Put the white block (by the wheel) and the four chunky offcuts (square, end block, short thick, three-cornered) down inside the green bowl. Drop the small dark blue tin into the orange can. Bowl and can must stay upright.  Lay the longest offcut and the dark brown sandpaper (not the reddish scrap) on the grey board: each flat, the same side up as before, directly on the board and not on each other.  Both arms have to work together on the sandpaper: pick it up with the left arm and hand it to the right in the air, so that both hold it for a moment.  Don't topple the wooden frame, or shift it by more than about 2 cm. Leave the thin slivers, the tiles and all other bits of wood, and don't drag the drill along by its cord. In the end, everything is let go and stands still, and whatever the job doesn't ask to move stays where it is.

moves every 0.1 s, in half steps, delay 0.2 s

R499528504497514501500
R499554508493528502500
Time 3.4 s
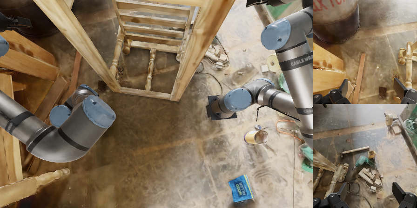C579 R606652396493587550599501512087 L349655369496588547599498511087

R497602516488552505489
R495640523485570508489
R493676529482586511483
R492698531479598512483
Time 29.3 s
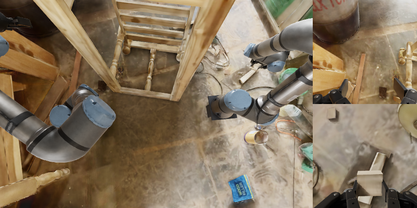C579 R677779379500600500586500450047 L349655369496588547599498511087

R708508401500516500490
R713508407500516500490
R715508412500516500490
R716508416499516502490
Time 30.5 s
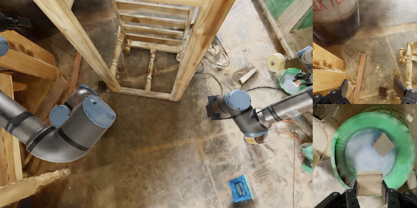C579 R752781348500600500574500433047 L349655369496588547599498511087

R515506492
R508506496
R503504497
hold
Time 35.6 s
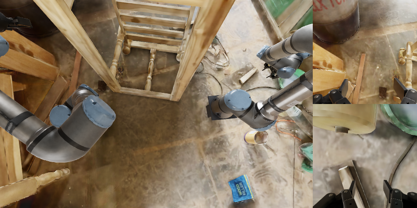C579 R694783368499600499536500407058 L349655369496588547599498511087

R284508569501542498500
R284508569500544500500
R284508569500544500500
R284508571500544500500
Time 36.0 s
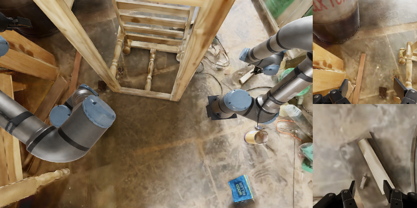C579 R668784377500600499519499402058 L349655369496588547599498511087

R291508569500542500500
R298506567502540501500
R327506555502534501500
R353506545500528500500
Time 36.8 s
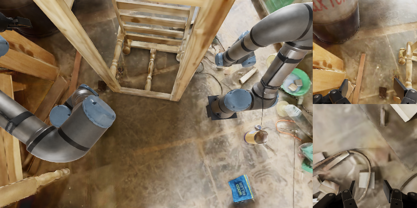C579 R624786391500600500489500401058 L349655369496588547599498511087

R492500504
R495500503
hold
hold
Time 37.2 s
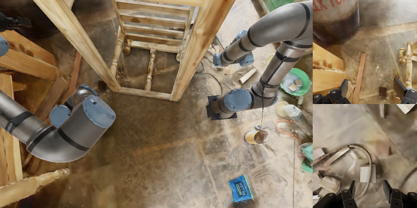C579 R621786392500600499486499401058 L349655369496588547599498511087

hold
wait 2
R501500498500486500500
R501500496500472500500
R501500492500448500505
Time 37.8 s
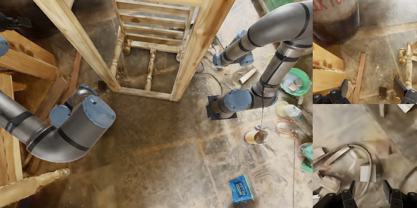C579 R621786393500600499486499401058 L349655369496588547599498511087

R501500490500428500505
R500500485500410500505
R499500485500398500500
R499500485500392500500
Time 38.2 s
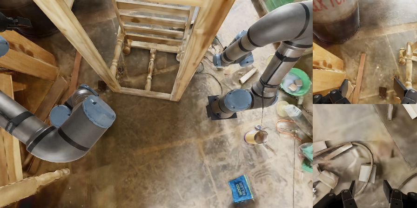C579 R621786392500600499500499400058 L349655369496588547599498511087

R499498485502388501500
R499498485502386501500
R499498485502386501500
R499498483500386500500
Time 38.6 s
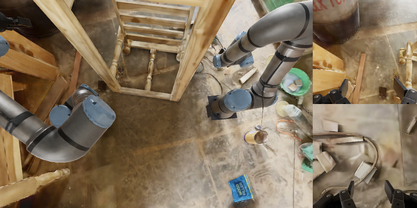C579 R621786390500600499546499411063 L349655369496588547599498511087

R497498482500386500500
R499500485500392500500
R499500485500398500500
R500500487500414500500
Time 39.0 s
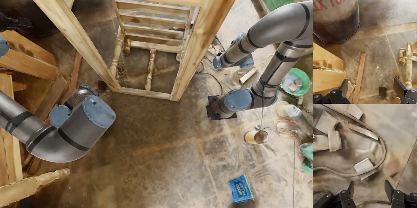C579 R620786388500600499582500442063 L349655369496588547599498511087

R499498489500430500500
R500498494500452500500
R499498496500470500500
R501498498502484501500
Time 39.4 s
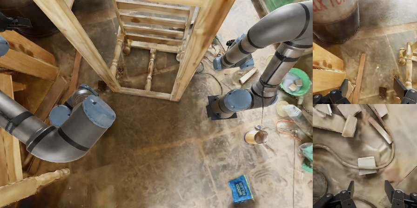C579 R620786387500600499597500476063 L349655369496588547599498511087

R501498498502492501500
hold
hold
hold
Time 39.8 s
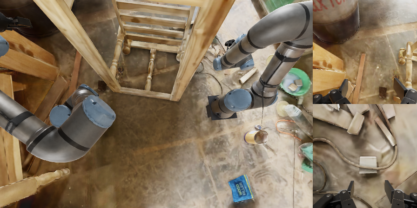C579 R620786386500600500599500486063 L349655369496588547599498511087

hold
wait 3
R500524500
R500546500
R498568499
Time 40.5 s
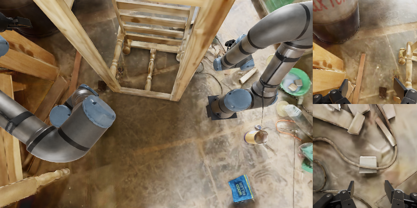C579 R620786386500600500599500486063 L349655369496588547599498511087

R498582499
R498580499
R498574499
R500560500
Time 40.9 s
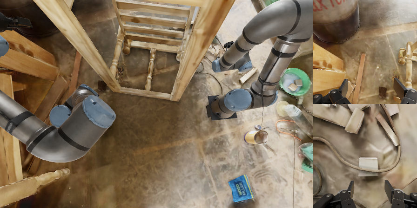C579 R620793386500600500599500486063 L349655369496588547599498511087

R500548500
R500534500
R500522500
R500512500498500499460
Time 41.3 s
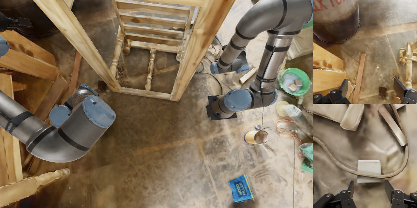C579 R620800386500600500599500486063 L349655369496588547599498511087

R499508502498500499460
R499504502498500499460
hold
R500502500500500500460
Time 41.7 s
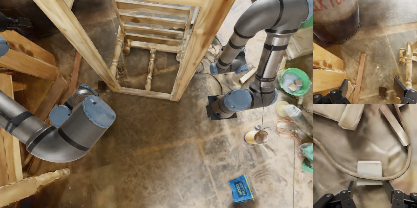C579 R620802387500600500599500486055 L349655369496588547599498511087

R501496496500498500460
R501496496500498500460
R501496496
R501496496
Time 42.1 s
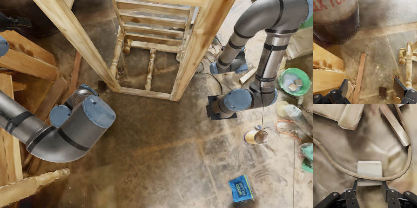C579 R620802387500600500599500486048 L349655369496588547599498511087

R501496496
hold
hold
hold
hold
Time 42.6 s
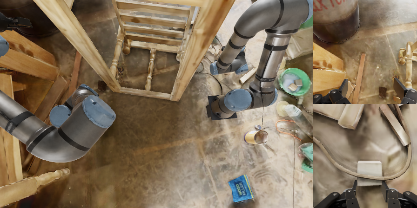C579 R620802386500600500599500486048 L349655369496588547599498511087

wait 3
R496502486
R491502470
R485502449
R481504435
R480504431
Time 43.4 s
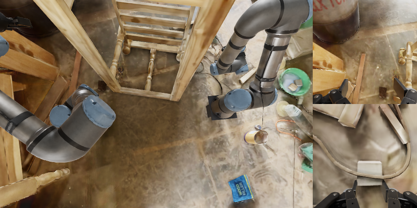C579 R620801385500600500599500486048 L349655369496588547599498511087

R480504431
R486502447
R490502465
R494484479
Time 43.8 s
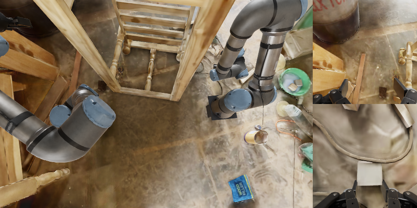C579 R618802377500600500599500486048 L349655369496588547599498511087

R497468489
R497448495
R499432497
R498444499
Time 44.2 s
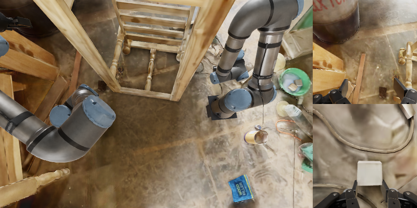C579 R617800373500600500599500486048 L349655369496588547599498511087

R500458500
R500476500
R500488500
R500494500
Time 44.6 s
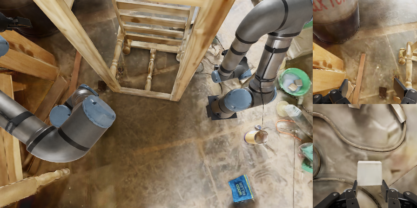C579 R617793373500600500599500486048 L349655369496588547599498511087

hold
hold
hold
hold
